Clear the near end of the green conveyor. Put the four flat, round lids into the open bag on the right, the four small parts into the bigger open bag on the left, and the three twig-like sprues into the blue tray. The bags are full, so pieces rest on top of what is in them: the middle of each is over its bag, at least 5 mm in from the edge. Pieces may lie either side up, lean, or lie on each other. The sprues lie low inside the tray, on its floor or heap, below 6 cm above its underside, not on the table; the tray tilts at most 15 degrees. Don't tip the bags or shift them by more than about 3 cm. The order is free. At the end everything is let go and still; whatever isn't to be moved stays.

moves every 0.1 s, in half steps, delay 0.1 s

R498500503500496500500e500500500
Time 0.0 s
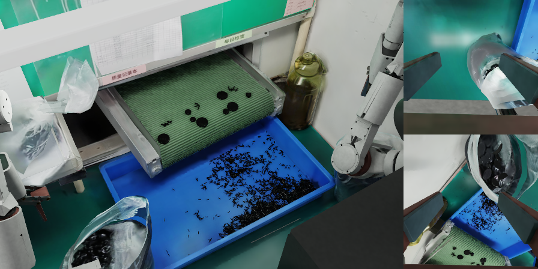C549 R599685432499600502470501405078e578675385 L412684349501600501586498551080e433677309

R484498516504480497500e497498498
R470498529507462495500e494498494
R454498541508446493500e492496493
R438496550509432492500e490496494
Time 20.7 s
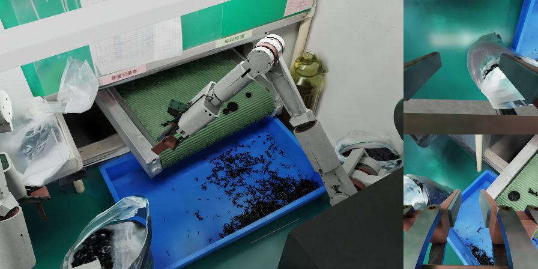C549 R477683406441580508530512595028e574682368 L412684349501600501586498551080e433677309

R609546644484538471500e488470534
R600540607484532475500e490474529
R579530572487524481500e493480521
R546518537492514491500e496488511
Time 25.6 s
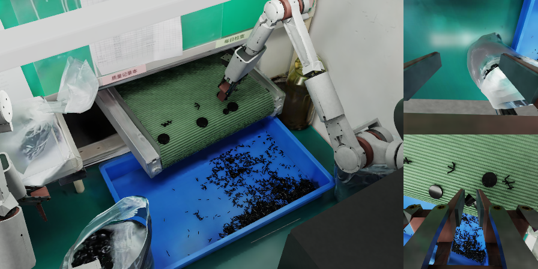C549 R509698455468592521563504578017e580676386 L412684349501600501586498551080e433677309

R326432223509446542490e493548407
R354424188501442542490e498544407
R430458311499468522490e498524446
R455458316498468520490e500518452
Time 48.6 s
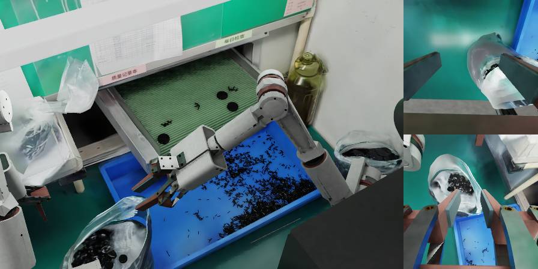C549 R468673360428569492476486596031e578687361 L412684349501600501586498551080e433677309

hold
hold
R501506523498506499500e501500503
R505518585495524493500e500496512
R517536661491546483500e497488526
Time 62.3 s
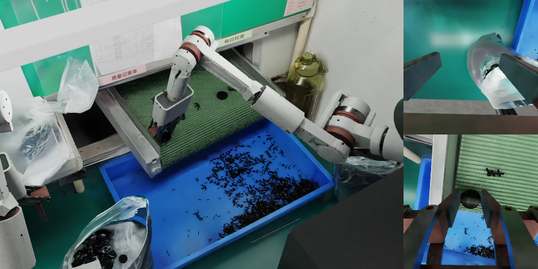C549 R474705430480595525575498566031e567663386 L412684349501600501586498551080e433677309

hold
hold
hold
R504498500e499500497
R513490505503502499490e501506494
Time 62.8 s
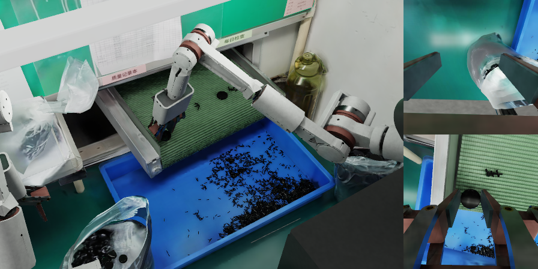C549 R474704430480595526575498566031e567663386 L412684349501600501586498551080e433677309

R524480511507504499490e503512490
R539472517510506499490e505518487
R556464523511510497490e508524482
R576460529511516497490e508528477
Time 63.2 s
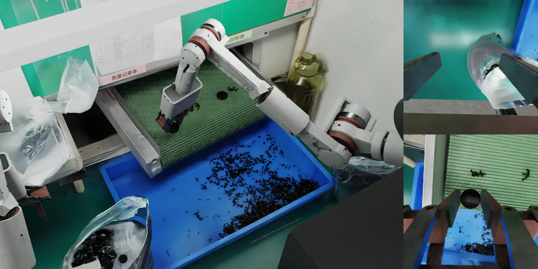C549 R481698434482593532578493562031e568666384 L412684349501600501586498551080e433677309

R595458531510522499490e511534472
R618460530508528498490e515536469
R642466525505536498490e516538468
R662472518501542498490e518538464
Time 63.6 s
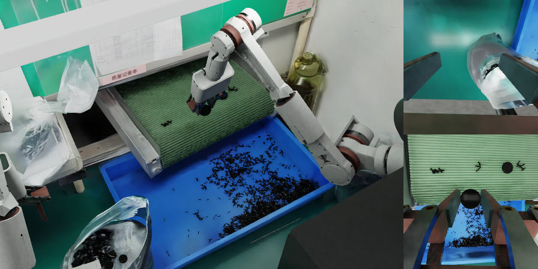C549 R504689440492591541588487546031e570672378 L412684349501600501586498551080e433677309

R679484505497546498490e517538461
R687494486494550499490e519536462
R689508466489554499490e520536461
R685516448486554501490e519532462
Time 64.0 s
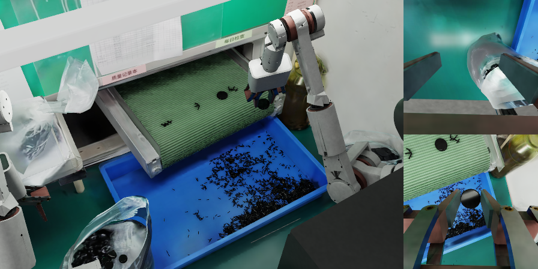C549 R538686441506591540597486518031e574679372 L412684349501600501586498551080e433677309

R672522432485554503490e521530463
R653526421482552504490e519526467
R628526416482546504490e515522469
R604524418485542506490e514520471
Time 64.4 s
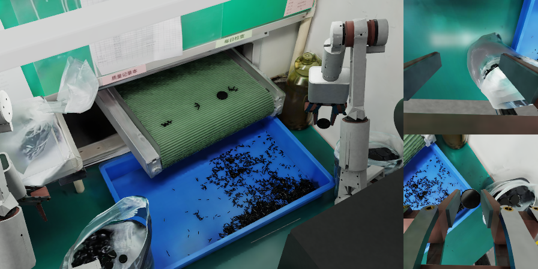C549 R578690425519596522596486476031e578686364 L412684349501600501586498551080e433677309

R580520428488534505490e513516477
R556514446489524503490e509510484
R529508468494514503490e505506491
R510504487499506502490e502502497
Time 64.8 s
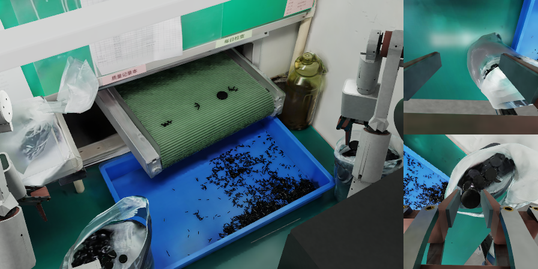C549 R593694412520598509589486456031e580689359 L412684349501600501586498551080e433677309

hold
hold
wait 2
R516526512499498497490e510510487
R547578531499496493490e530528455
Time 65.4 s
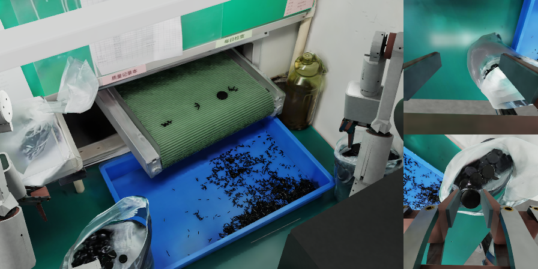C549 R594695411520598509588486455031e581690358 L412684349501600501586498551080e433677309

R555592529498496492490e533532445
R531552506e518516471
R507512499
hold
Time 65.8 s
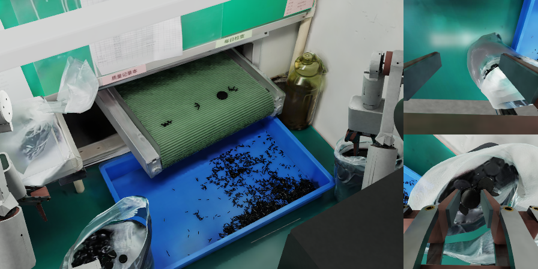C549 R602708415524597508589482457031e585694351 L412684349501600501586498551080e433677309

hold
hold
R500500500500500500514
R500500500500500500514
R500500500500500500511
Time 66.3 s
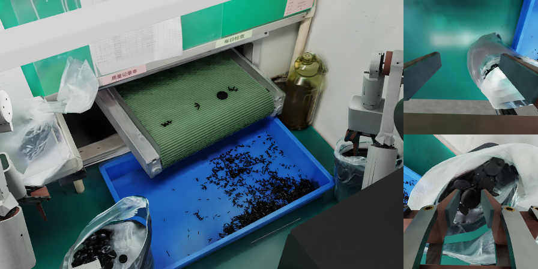C549 R602708415524597508589482457037e585694351 L412684349501600501586498551080e433677309

hold
hold
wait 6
R489472491502510501500e488490514
R467420477508528502500e465470538
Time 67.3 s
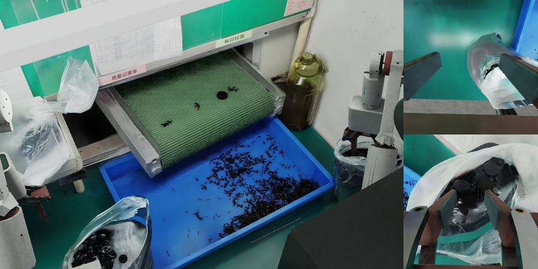C549 R602707415524597508588482456043e585693352 L412684349501600501586498551080e433677309

R463410477511530504500e462466543
R477452492508512502500e480482523
R495488502
hold
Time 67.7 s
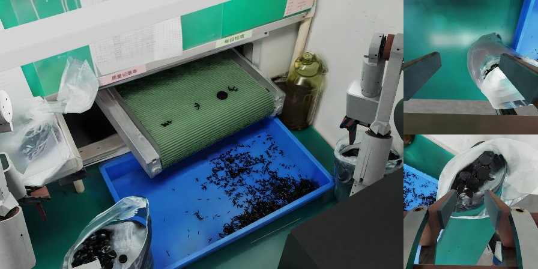C549 R596694411523597510581486443043e580689357 L412684349501600501586498551080e433677309

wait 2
R495500509500498500500e499498502
R483498534504492497500e499496511
R464494567508482493500e496492519
R443492597514474492500e495488529
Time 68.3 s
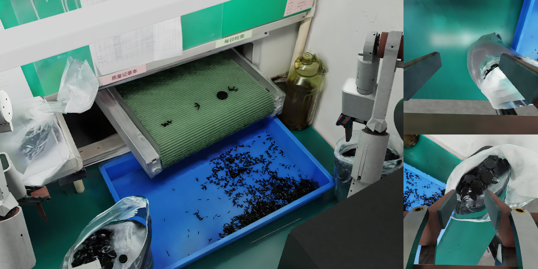C549 R594694416524596512583486447043e579688359 L412684349501600501586498551080e433677309

R418490617517468491500e493484537
R395492629517464491500e492480543
R372498630517460494500e490476547
R353504622516460500500e491474548
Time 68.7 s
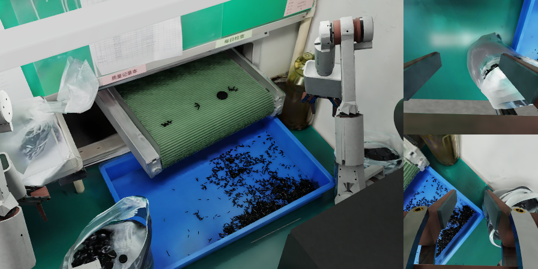C549 R574693442525592530593486467043e578684367 L412684349501600501586498551080e433677309

R345512608512462502500e492470551
R343520591509464505500e492468551
R347528572505468507500e492468546
R362532553503474511500e493470542
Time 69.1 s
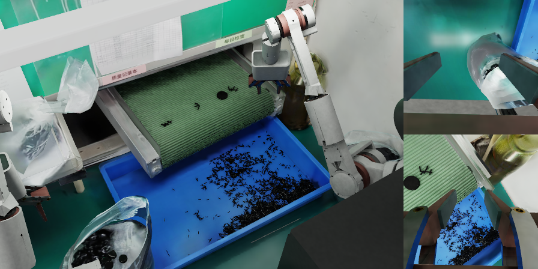C549 R541697463511589543599491493043e576679377 L412684349501600501586498551080e433677309

R383532537500480512500e495474536
R407532526498486508500e496476532
R434524515497490505500e496480523
R464514507498494503500e498488512
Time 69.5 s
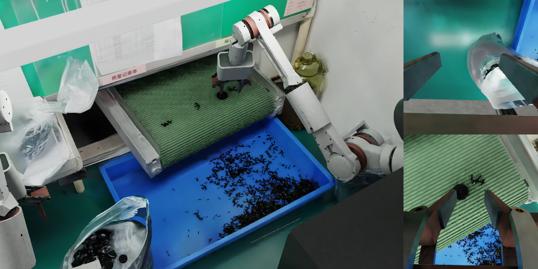C549 R518703471499590544600498507043e575674384 L412684349501600501586498551080e433677309

R486504504e500496504
hold
hold
hold
